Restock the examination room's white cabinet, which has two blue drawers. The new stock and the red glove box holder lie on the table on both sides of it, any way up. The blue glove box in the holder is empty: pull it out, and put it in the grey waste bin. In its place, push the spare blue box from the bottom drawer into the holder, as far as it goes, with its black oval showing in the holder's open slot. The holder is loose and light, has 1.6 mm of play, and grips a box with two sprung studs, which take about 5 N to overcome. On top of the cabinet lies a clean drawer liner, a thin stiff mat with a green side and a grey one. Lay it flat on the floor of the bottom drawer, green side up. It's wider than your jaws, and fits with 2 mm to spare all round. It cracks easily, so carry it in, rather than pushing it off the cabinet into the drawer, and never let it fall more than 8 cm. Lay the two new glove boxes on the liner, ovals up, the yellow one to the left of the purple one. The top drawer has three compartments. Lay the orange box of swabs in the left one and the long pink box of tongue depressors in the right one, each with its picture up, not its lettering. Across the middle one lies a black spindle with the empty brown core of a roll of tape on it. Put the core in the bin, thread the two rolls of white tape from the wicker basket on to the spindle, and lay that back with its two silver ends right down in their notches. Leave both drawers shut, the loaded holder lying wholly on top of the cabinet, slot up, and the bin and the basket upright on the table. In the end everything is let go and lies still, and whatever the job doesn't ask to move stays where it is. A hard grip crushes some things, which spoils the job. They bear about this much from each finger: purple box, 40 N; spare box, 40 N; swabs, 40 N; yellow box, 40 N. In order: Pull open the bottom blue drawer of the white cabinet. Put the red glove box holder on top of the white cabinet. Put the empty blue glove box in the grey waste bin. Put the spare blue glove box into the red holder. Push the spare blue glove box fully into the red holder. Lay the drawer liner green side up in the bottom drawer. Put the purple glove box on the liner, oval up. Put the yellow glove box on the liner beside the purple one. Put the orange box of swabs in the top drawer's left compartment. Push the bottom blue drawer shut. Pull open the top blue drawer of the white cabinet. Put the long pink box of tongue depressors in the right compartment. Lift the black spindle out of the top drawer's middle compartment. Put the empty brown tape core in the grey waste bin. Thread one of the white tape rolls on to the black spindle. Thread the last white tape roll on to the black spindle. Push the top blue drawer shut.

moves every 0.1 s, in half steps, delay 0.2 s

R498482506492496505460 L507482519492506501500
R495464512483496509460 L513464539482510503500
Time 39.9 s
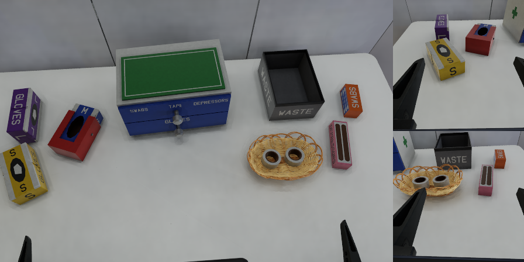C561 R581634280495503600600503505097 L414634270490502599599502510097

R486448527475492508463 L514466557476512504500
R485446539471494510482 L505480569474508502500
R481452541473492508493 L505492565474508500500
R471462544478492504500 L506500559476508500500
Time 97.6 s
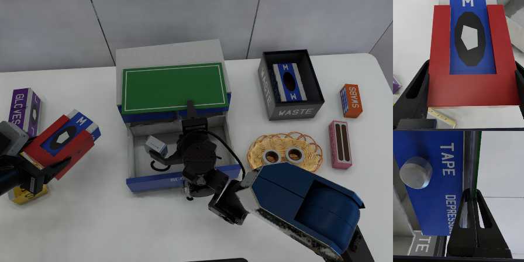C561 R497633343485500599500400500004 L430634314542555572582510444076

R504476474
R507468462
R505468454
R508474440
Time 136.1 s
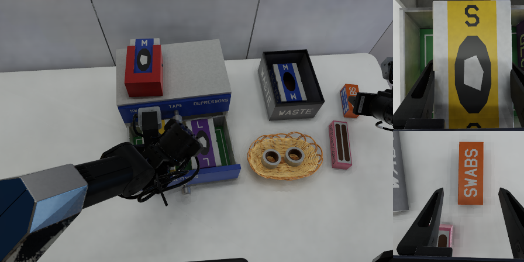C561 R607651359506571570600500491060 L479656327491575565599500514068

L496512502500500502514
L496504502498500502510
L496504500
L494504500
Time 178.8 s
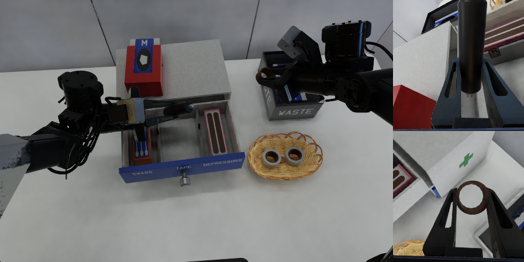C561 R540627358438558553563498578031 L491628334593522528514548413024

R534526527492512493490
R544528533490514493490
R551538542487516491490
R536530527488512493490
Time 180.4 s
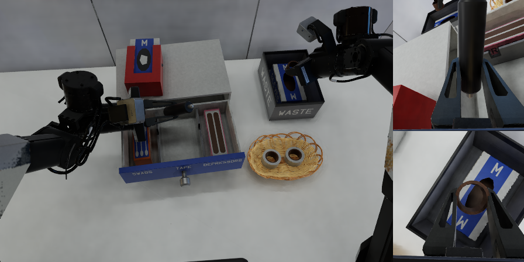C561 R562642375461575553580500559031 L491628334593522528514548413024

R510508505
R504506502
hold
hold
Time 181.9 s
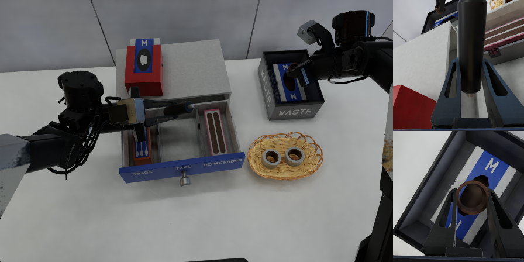C561 R563648376462576553582500558031 L491628334593522528514548413024

R500530498
R500518498500500500514
R500510498500500500514
R500502500500500500510
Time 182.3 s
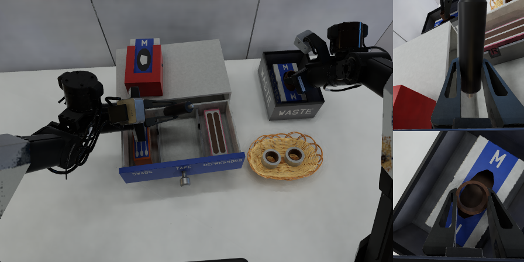C561 R563654376462576553582501558038 L491628334593522528514548413024

hold
hold
hold
hold
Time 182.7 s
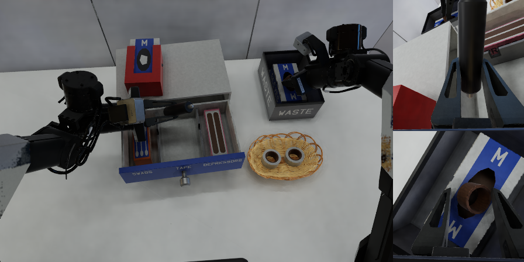C561 R563654376462576553582501558043 L491628334593522528514548413024

R500480498
R500460500
R492448475502492496510
R484444449504482494510
R477458430502478496505
R473476426500478498500
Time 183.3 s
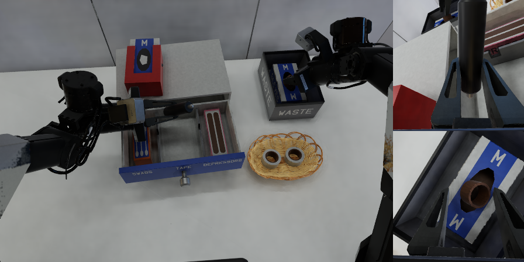C561 R563647372462577551579498562052 L491628334593522528514548413024

R474488424498476496500
R482492447498484498500
R482494447498484500500
R479498434498476500500
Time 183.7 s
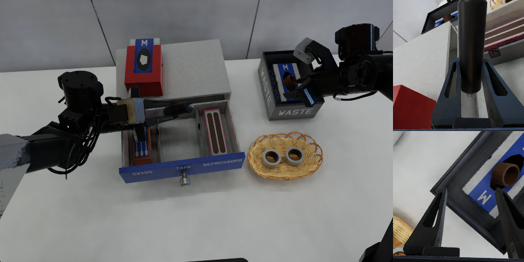C561 R559644358457579544568497573053 L491629334593522528514548413024

R476500424498472500500
R483498453498484502500
R484500451498484502500
R481502438498476502500
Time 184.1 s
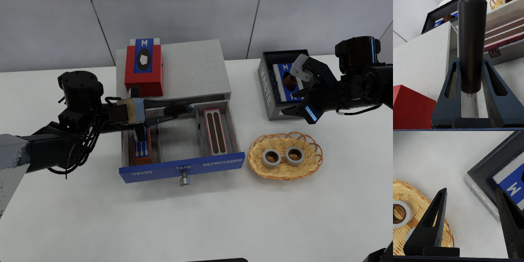C561 R555644347451579536557497582053 L491629334593522528514548413024

R478502424496474502500
R479500430496476500500
R481502438496480500500
R484502451498484502500
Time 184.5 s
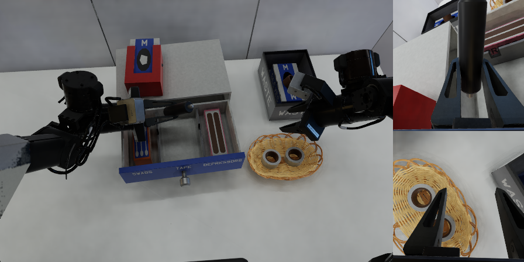C561 R552645335446580527544499590053 L491629334593522528514548413024

R487500459498486502500
R488500467498488502500
R492498479500492502500
R493498483500494502500
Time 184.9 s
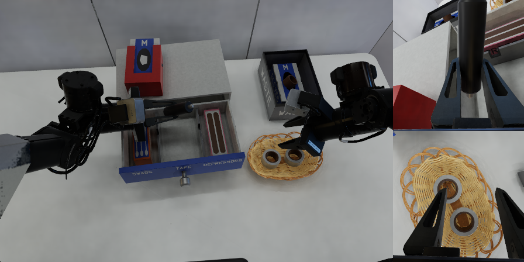C561 R550645328444580521535500594053 L491629334593522528514548413024

R493498481500494500500
R494498479500492500500
R493498481500492502500
R493500481500494502500
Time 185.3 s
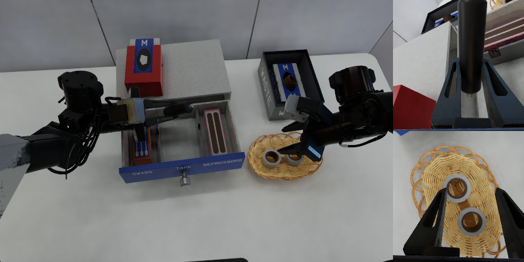C561 R549646325443580518531500595053 L491629334593522528514548413024

R493500481500494500500
R493498485
R496496494
R498498496
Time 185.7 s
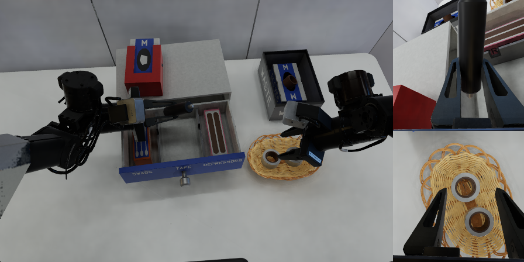C561 R548646322443580516529501596053 L491629334593522528514548413024

R498498498
R498498498
R498498498
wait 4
R496520500
R492542499
R488562499
R488572497
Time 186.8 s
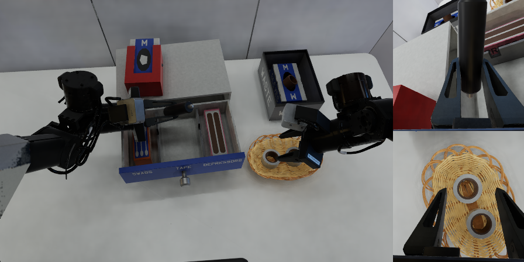C561 R547648322442580517528499596053 L491629334593522528514548413024

R492562497
R494548498
R496536500
R498532500
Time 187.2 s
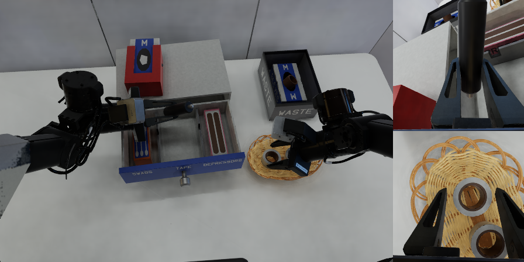C561 R545660322441579516527500596053 L491629334593522528514548413024

R500522500500500498480
R502512500500500498480
R502504500498500500489
R502504500498502500489
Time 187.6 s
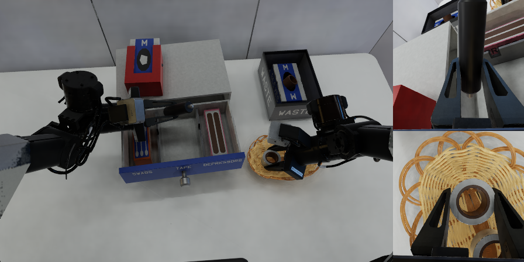C561 R545663322442579517527500596044 L491629334593522528514548413024

R502504502498502500489
R502504500
R502504500
R502478500
R504452500
R500424506504500502490
R495406514512500507490
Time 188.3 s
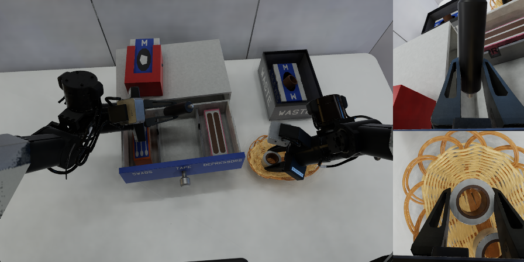C561 R545661320442580513527504596044 L491629334593522528514548413024

R476396520515498517490
R460390527518496523490
R444396526522496528490
R430402519524496532490
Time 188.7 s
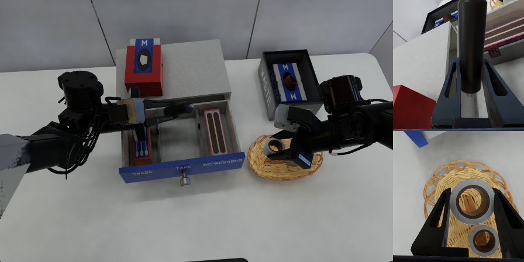C561 R540640325433571519527499596044 L491629334593522528514548413024

R419414508524494532490
R411422503526492532490
R408430497524492530490
R410434493524492530490
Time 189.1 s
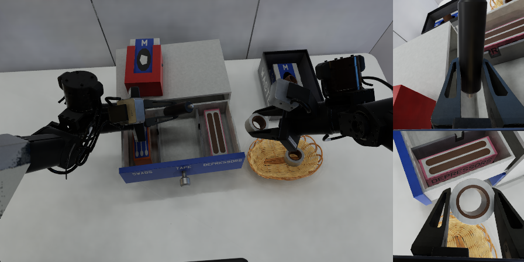C561 R526626328420553527526491596044 L491629334593522528514548413024

R412434493524492530490
R416438494522494530490
R436452495516496523490
R452468496511496515490
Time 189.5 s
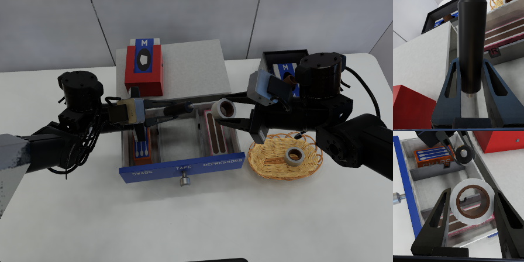C561 R508613328410530530526483595044 L491629334593522528514548413024

R472490500506498506490
R484502501
R492506503
R492506503
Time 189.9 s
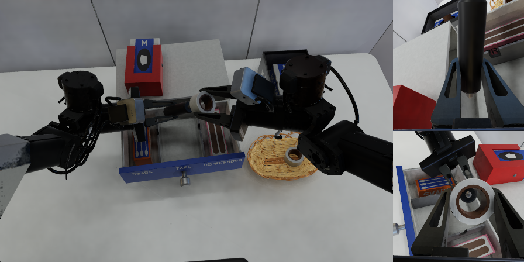C561 R501610328407523529525480595044 L491629334593522528514548413024

R492508503
R494504502
hold
R500496500
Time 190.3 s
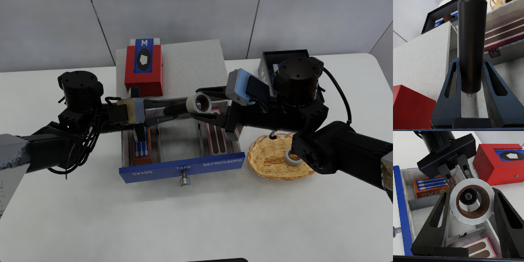C561 R500612328407524529525480595044 L491629334593522528514548413024

R500496500
R500496500
hold
hold
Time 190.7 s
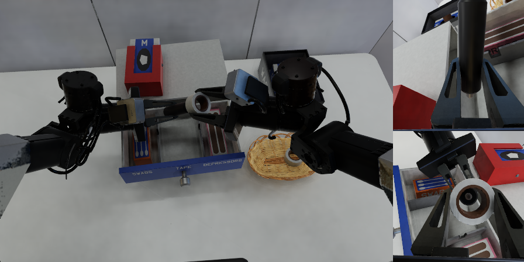C561 R500612329407523529525480595044 L491629334593522528514548413024

R494504500
R488512501
R488514501
R490516503
R492514505
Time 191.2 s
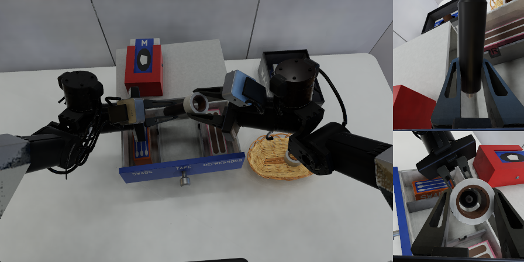C561 R498613329407523530525480595044 L491629334593522528514548413024

R492514505
R488516505
R485518507
R490514503
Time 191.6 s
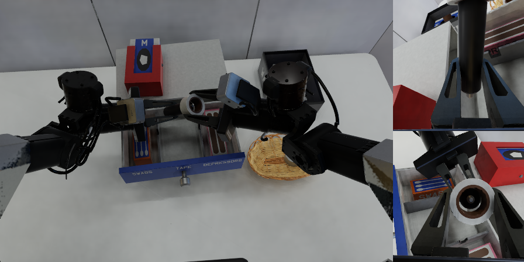C561 R497615330407523530525480595044 L491629334593523527514548413024

R492512503
R492510503
R490512505
R490514505
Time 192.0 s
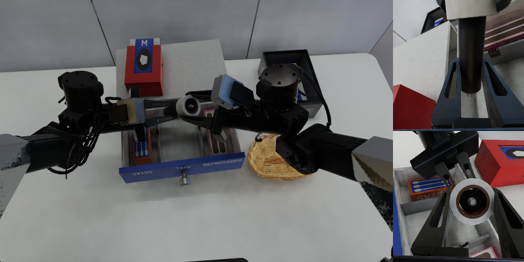C561 R495618331407523530525480595044 L491629334593523527514548413024

R490512503
R494508502
R498502500
hold
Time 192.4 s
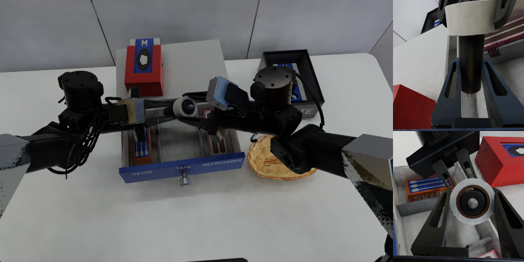C561 R493620331407523530525480595044 L491629334593523527514548413024

hold
R498500500502500500514
R498500500502500500514
R500500500500500500510
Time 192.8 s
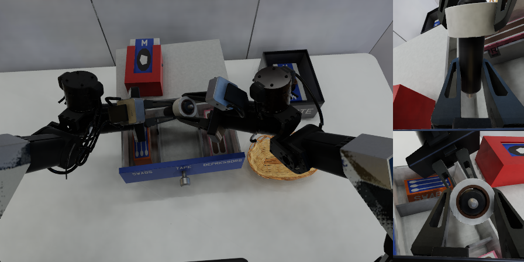C561 R493619331407523530525480595051 L491629334593523527514548413024

hold
hold
hold
hold
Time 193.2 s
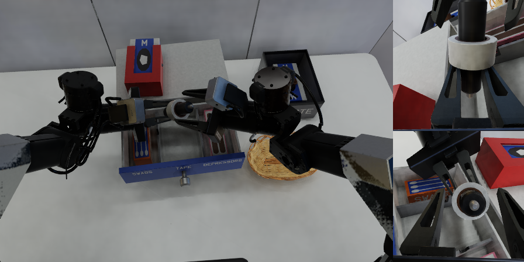C561 R493620331407523530525480595056 L491629334593523528514548413024

R515482493
R531460484
R554458480498504496500
R570472481497508492500
R547488487496506496500
R545510491492506493500
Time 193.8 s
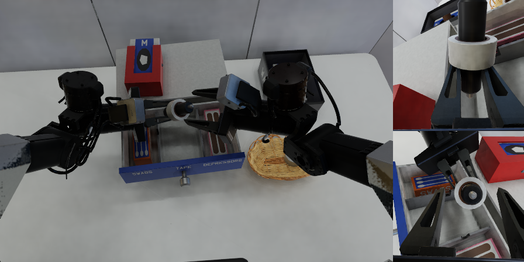C561 R502615328409527531527481594056 L491629334593523528514548413024

R557530494487510487500
R571536495483514483500
R548516496491508489500
R548518496491510491500
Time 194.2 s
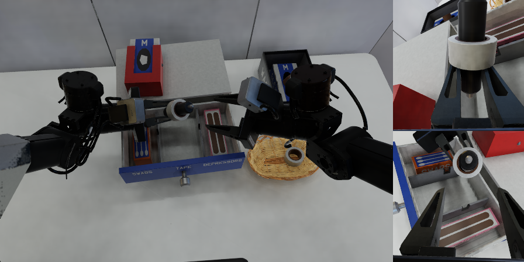C561 R513620327414538534531487594056 L491629334593523528514548413024

R559528494489512487500
R569534493485514483500
R548520498491510489500
R548520498491510489500
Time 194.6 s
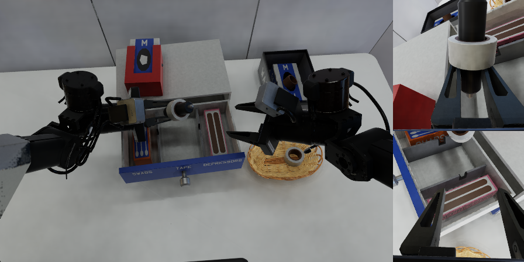C561 R523625326420548536536491593056 L491629334593523528514548413024

R558528496489512487500
R569532495485514485500
R548520496491510489500
R548520498491510489500
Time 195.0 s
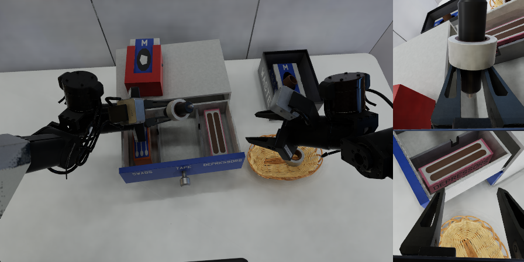C561 R535632325428559537543495590056 L491629334593523528514548413024

R558526496489512487500
R568532497485516485500
R546520497491510489500
R544518499493508489500
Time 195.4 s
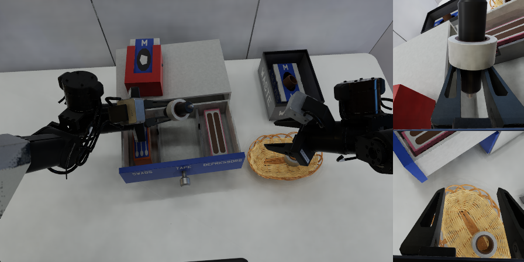C561 R544637324436567537549498587056 L491629334593523528514548413024

R548522498491510489500
R548524498489510489500
R538518499493508491500
R530514500494508494500
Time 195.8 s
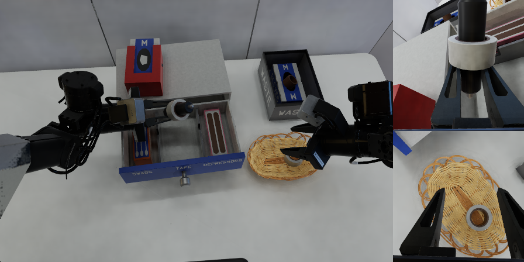C561 R553641323443574536553499585056 L491629334593523528514548413024

R518508499496504496500
R514508499496502498500
R516508499496502496500
R518508501496504496500
